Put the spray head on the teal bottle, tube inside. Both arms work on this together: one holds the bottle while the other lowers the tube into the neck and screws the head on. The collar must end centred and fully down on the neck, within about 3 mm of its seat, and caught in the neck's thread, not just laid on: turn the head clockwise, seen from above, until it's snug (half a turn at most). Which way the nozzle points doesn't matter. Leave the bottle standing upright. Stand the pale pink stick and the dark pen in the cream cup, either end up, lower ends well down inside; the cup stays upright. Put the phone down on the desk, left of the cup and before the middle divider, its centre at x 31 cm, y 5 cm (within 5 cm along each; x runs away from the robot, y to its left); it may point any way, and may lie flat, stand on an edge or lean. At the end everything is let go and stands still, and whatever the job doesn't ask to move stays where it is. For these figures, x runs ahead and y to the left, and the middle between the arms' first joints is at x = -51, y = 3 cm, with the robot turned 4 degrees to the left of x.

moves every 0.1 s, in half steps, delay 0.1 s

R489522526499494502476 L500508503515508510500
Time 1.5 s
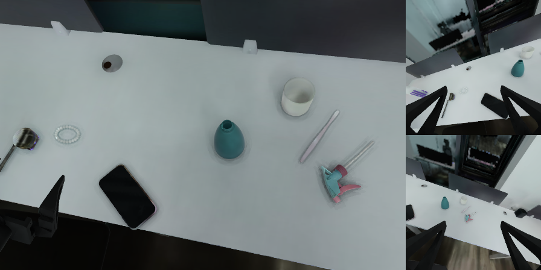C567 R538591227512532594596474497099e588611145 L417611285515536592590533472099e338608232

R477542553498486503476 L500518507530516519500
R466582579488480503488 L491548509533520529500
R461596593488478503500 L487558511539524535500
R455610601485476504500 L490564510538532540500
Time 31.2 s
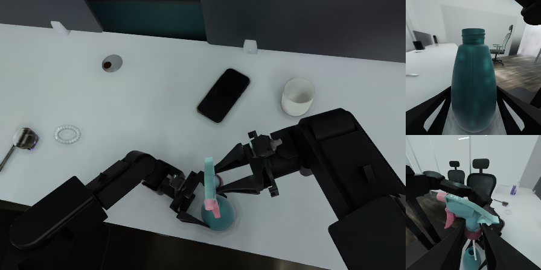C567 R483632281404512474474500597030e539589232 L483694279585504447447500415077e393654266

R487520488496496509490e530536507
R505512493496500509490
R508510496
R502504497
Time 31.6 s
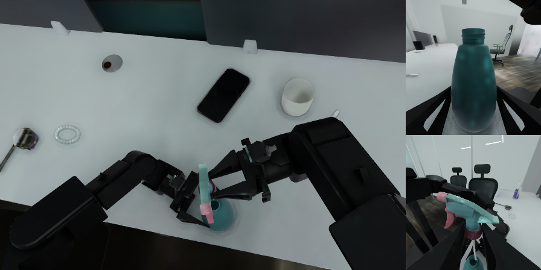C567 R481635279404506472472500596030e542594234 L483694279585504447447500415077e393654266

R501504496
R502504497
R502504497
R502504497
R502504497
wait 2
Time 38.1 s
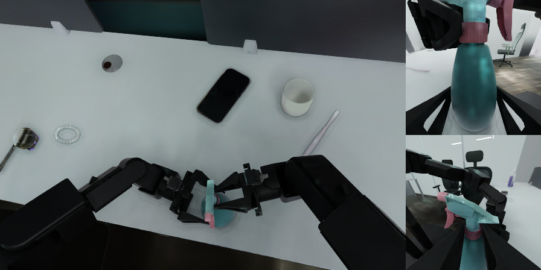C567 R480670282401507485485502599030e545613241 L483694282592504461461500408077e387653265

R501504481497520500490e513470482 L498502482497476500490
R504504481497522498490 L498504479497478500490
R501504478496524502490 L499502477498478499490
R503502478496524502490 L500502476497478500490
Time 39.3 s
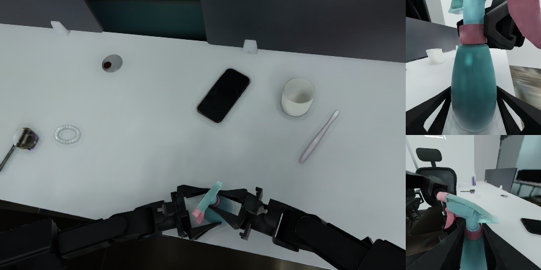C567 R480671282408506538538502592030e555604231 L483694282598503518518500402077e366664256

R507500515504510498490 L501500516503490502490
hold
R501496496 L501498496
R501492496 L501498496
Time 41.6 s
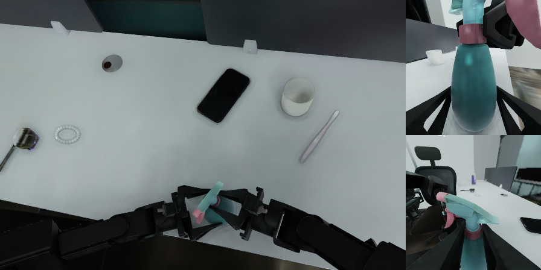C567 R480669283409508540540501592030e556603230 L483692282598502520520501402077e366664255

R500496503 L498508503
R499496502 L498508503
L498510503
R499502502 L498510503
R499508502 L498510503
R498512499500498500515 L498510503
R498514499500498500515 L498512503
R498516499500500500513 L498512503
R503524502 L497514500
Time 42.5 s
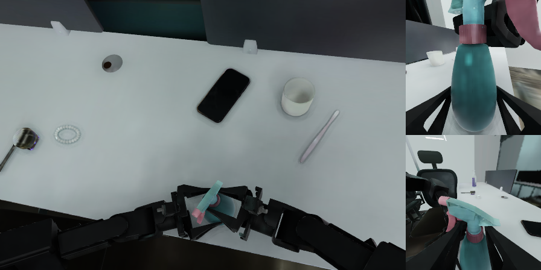C567 R480668283408505539540501592041e556603229 L483692283598502520520501402077e366664255

R519526491 L498514503
R535526486 L499512502
R560520479496502495500 L498514503
R576516473495502494500 L497514505
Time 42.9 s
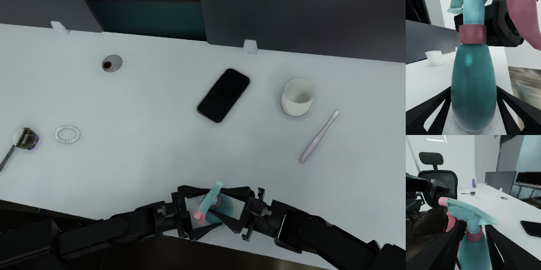C567 R482667281408504539539501592042e558603228 L484692282598502519519501402077e366664255

R573508474495502494500 L498504506499498502523
R563516471493502493500 L499494509500498500523
R547530472491500491500 L499492509500498500520
R536530474490500493500 L499490509
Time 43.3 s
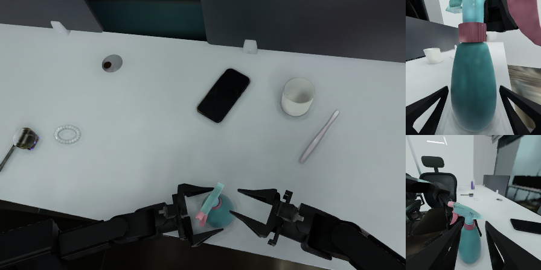C567 R494661279409502541541499591043e565600219 L483694281598504519519501402096e366665255

R520538480491500491500 L499490509
R512540484491500491500 L499490509
R506544482490498493500 L499490509
R506544485490498493500 L497492508
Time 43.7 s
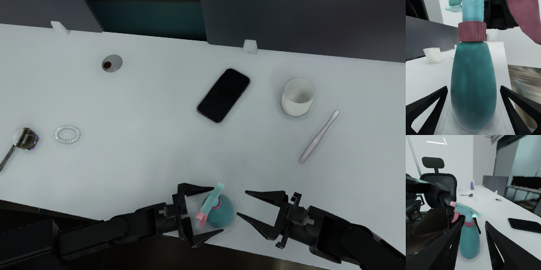C567 R497660278409501541541499591043e567600216 L483694281598504519519501402098e366665255

R506544485490498493500 L498494506
R506544485490498493500 L498496506
R504534488492500494500 L499496504
R500520493495500497500 L498498503
R501512496 L499496502
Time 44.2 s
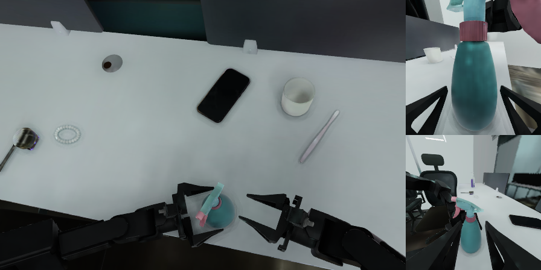C567 R497663277409505541541500591043e567600216 L483694282598504519519500402098e366664255

R501510498
R501510498
R500506500
hold
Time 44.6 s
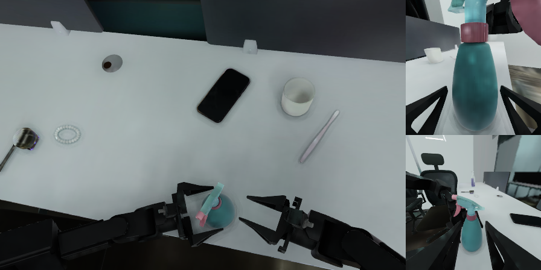C567 R497664276409505541541500591043e567600217 L483694282598504519519501402098e366664256

hold
hold
R514496490491514496540 L482496497500506500500
R530492479480530490540 L463494496500512500500
R546476467473542490529 L439494506502514501500
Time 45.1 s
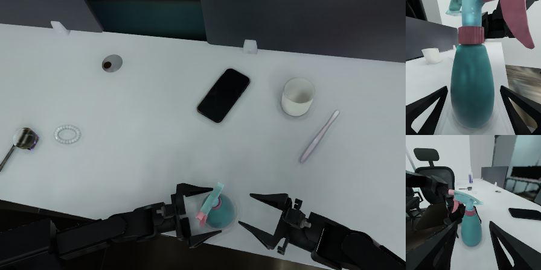C567 R499667276412513547547505588067e568599214 L481693280599504515515500401098e364663255

R551466470471548489510 L429496513500516503500
R551480473467550488500 L412500520497510508500
R553490484465552487500e507456429 L398500526495502511500
R557500506466552486500e493464461 L378500526492488514500
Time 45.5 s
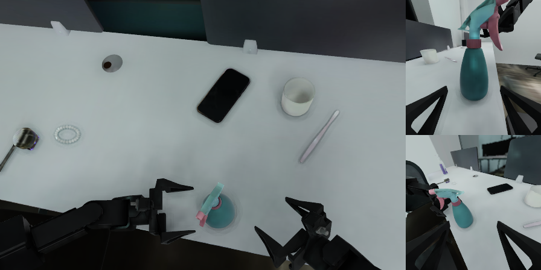C567 R513666273439537570579517559086e571589200 L466690281600505504504499400098e354655251

R560504523468554487500 L368502526489476519500
R563516550466552483500 L362498514486472520500
R558518571466548478500e517544532 L367492503486472520500
R566518604474548481500e545598544 L370492503486470520460
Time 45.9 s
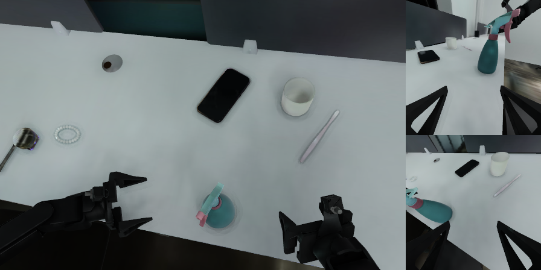C567 R528672278478566572598515516086e569586199 L438690289596519522524492403098e337646238

R569534606477554498500 L368494506486470520460
R577542612477550491500 L368496506486470520467
R562534620482542487500 L365494510486468520487
R541534608490530490500 L365494510486468520500
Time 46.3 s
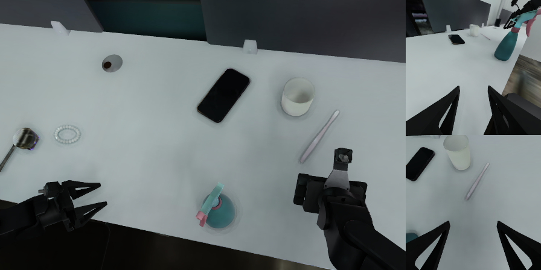C567 R543682295508581558598505479086e571601212 L409688292584536541548487413051e325637221

R540536585492524494500e464550568 L366494512486468520500
R533528553497516498500e490550535 L362496517486468520500
R521518540504508501500 L353498523486464520500
R507502522 L349496525485462521500
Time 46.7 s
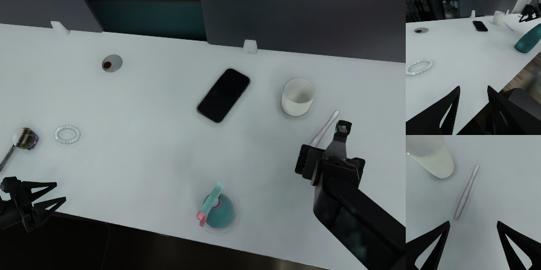C567 R549690308518585550594500466086e565610225 L382687295567553553568486428051e318631207

R501490516 L352494525487464522500
R493488513e511524498 L354490526489464519500
R493488513e514528498 L351486526489464519500
R489498505501502506500 L359492529489466519500
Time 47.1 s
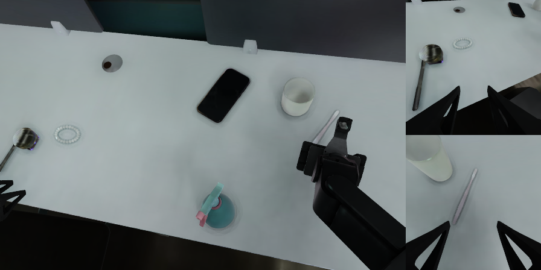C567 R549690310519584552594499467086e565612225 L353687299543568559585491449051e316629200

R507496500 L369498532491468516500
R506494502 L403512529492476514500
R503496502e512518494 L433520531495482511500
R503494502e512518494 L477524528497494508500
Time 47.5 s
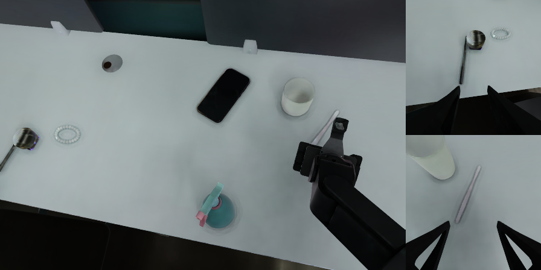C567 R548690310519584551594499467086e566614226 L329687303523575562595498468051e316628199

L497528522
R505506496 L502522511
R502504497 L502522501
R504502498 L501518498
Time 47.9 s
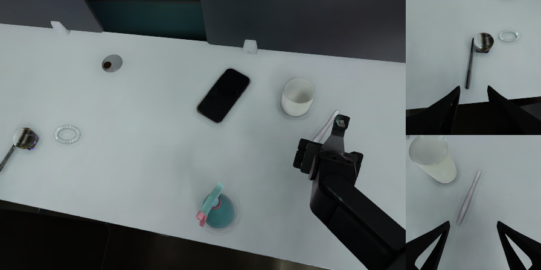C567 R548689311518583552594500466086e567615225 L327688307520575563596499471051e317629203

L504518498
L503518500
R498496503 L503518500
R498498503 L504512501
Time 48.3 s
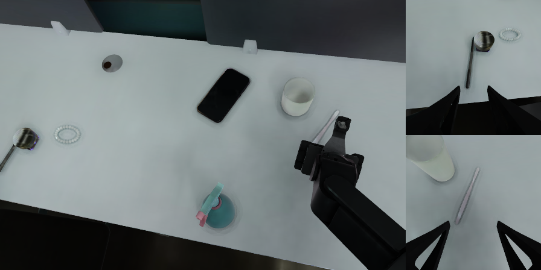C567 R548690310519584551594500466086e567616225 L326689307520576562596500470051e317629203

L503506500
hold
hold
hold
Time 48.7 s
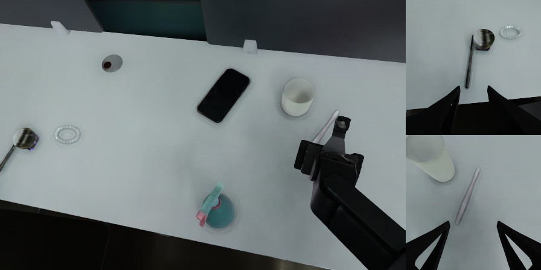C567 R548690310519584551594500466086e567616225 L327690307519576562595500470051e317629204

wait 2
R501510508 L503510510
R504522518 L503520520500498500500
R507536527 L503530530
R506540533 L502534531498496499500
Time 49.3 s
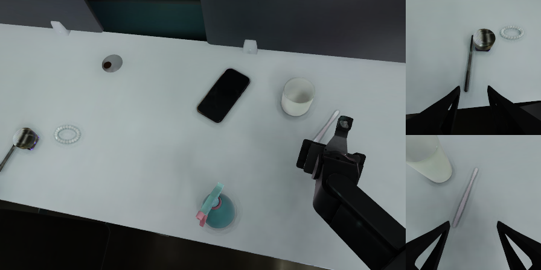C567 R551693311519584551594500465086e567618226 L328693309520576562595500470051e318630207

R494538535500500500500 L498534530
R497536532 L497534525
R497530525 L496528517500496500500
R499526519 L495522511
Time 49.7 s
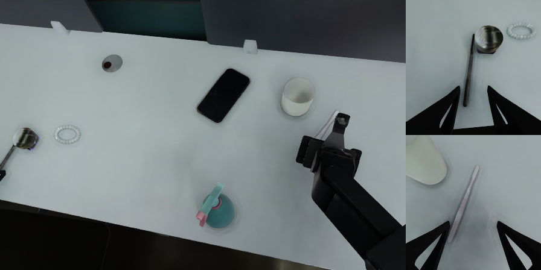C567 R552701317519585550593500464086e564623230 L329699315518577562596500471051e321632214

R493520513 L497520505
R489518509 L497518505
R488520506 L499516502
R487516508 L496514502
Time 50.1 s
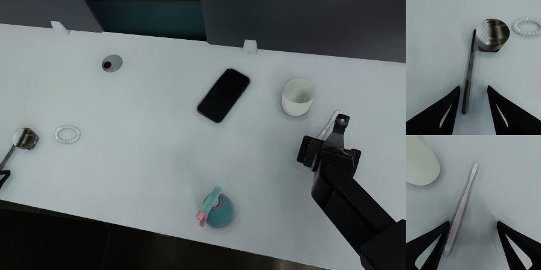C567 R553705318520584550593500463086e563626232 L329704316518577562596501472051e322633217

R487516505 L497510500
R487514501 L497512500
R488514499 L500512500
R490514497 L500512500
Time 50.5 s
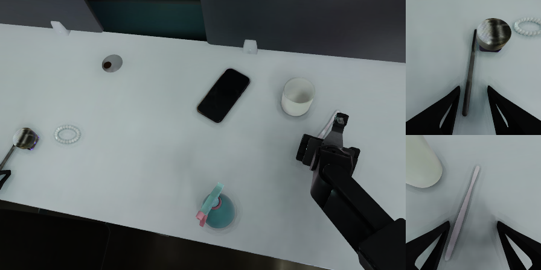C567 R553705319520583552593501464086e562627232 L328704316518576563596500472050e322634217

R490514497 L501512498
R490514497 L501512498
R490514497497498500460 L501512498496498499460
R490514497497498500460 L501512498496498499460
R483514496496496502460e491500509 L500510497498498499463
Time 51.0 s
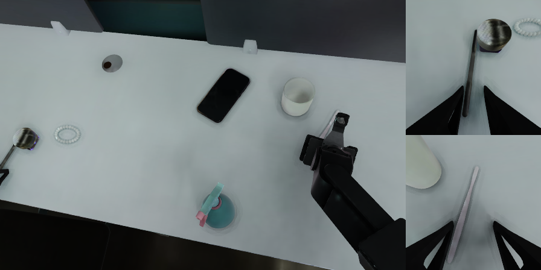C567 R554705320520583552593500463062e562627232 L328704317518576563596500472027e322634217

R486510495497498500460 L503512495497500500483
R483512493496496502465e490500507 L505510496496500499491
R486510495497496500482 L503510495496500499491
R486508495497498500492 L503510495497502500491
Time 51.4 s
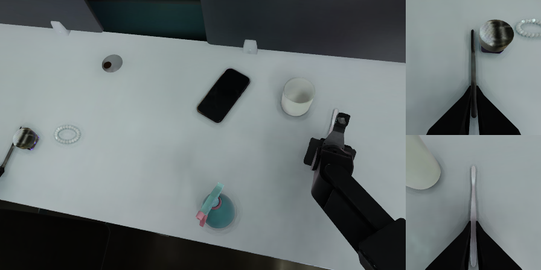C567 R554705320520583552593500463009e562627232 L328704317518575563596500473009e322634217

R486508495497498500492 L503510495
R485508497497496500492 L503510495
R485508497 L503510495
R486508495 L503510495
R486508495 L503510495
R486508495 L503510495
R486508495 L503510495
R486508495 L503510495
R486508495 L503510495
R486508495 L503510495
R488480496497494498492 L510486493500502497491
R487454498496492495492 L516460492503502495491
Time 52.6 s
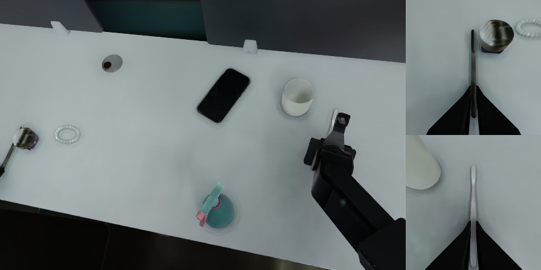C567 R554705320520583552593500463009e562625232 L328704317518576563596500473009e322634217

R487418501496482482492 L537424482515508489491
R489380512500472473492 L554392480530510479491
R488348523502462460492 L582376475543514471491
R485344524499456450492 L609378472549518469491
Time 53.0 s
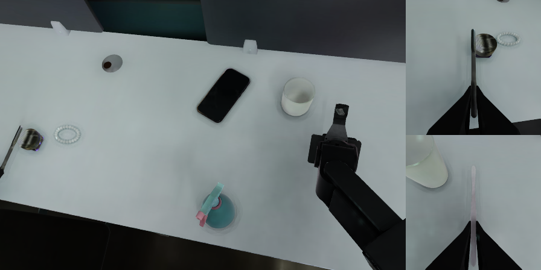C567 R555690319526582550596485476009e560614231 L335694313527567570595495468009e319631210

R483358520495452445492 L633394462548522468491
R489368519496452443492 L640404460548522468491
R496384517495454445492 L646418457544522470491
R497392518495452442492 L647428455541522470491
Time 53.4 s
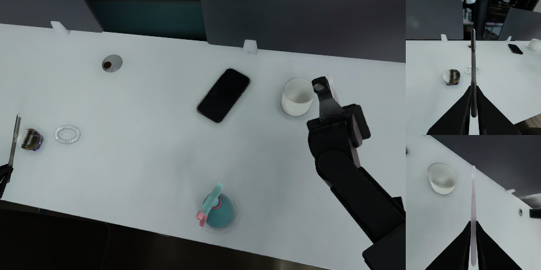C567 R554663323537572559585448510009e552596228 L359675308547530583588488454009e316629201

R500398520496454440492 L652436459540522472491
R503396520497456442492 L653446462537520475491
R507404522499456443492 L670456464533524477491
R507414522499456443492 L672462463533524477491
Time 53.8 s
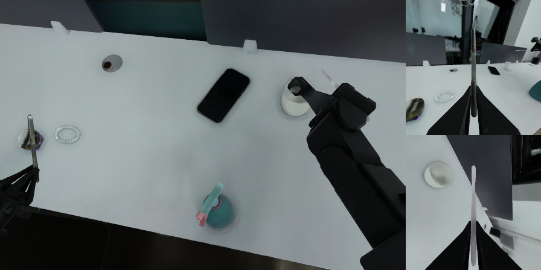C567 R553647327541559570546421539009e545584225 L386663303558495582581488442009e318632207

R506438519496458443492 L666466464532520476491
R504452518496458443492 L663468464531520478491
R502468518495456442492 L663468464531520478491
R503476517495456442492 L657470470531518478491
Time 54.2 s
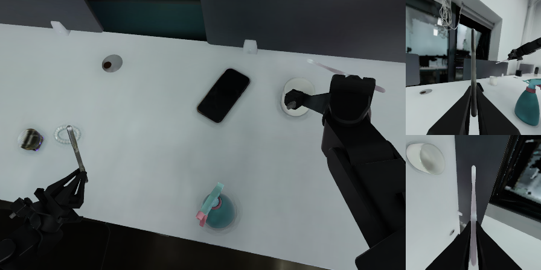C567 R554638331536545582494413550009e539579224 L417658298563467571573492432009e328640226

R503486517497456442492 L657474470530518479491
R504492515496456443492 L654478477527516480491
R501516513494456444492 L631478485526512481491
R501528516495456442492e497522522 L606480497523506485491
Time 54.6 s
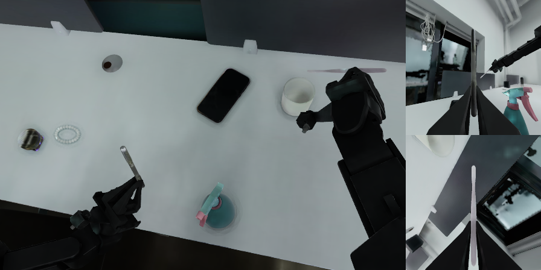C567 R554637335522534591442429540009e535580226 L449656291564446554562496422009e347653247

R502548518493460448492e500536532 L568482504515502489491
R507568522493466455492 L542486510510500493491
R513566524493476461492 L513484509508498496491
R502546528497482473492 L497484510504496498491
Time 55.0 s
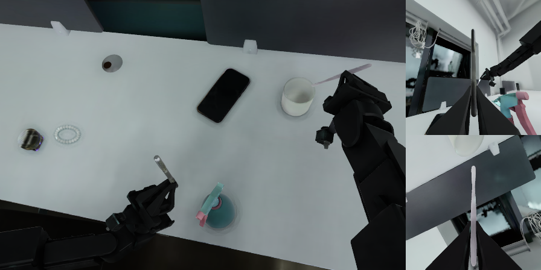C567 R554647338506533594412458521009e534586232 L464655289563437546559499419009e362659255

R492520529502488484492 L491482509
R495510524501496491492 L493484507
R497502515 L493484507
R493496510e504504501 L493484507
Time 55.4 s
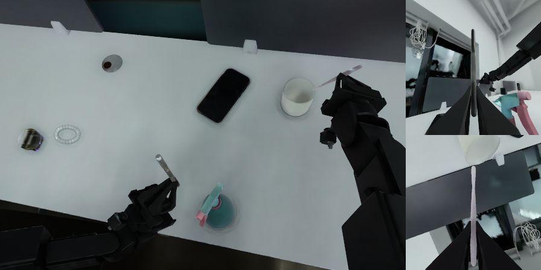C567 R554653342503533594407466515009e533592237 L464655290562437547560499420009e362660255

R494494505e507500497 L494486505
R494492505 L495490504
R502496501 L497494500
R503496502 L499496502
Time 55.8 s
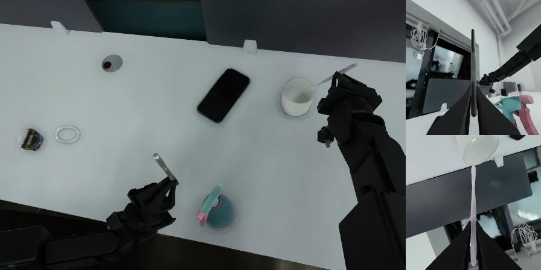C567 R552653343503533594406468514009e533593237 L464654290561436547560499420009e362660255

R502496501
R502498501
hold
hold
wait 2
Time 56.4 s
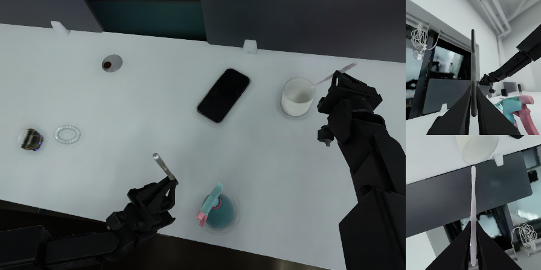C567 R552653343503533594406468514009e533593237 L464653290561436547560500420009e362660255

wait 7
R495506497
R489514495
R481532496499500502492
R473550496
R467566501493498503492
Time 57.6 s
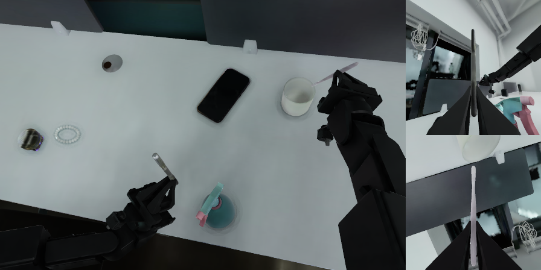C567 R552654343504531595407468514009e533594238 L464653290561436546560500420009e362659255

R467568506
R465560512e497538522
R462552519e492540521
R466540520
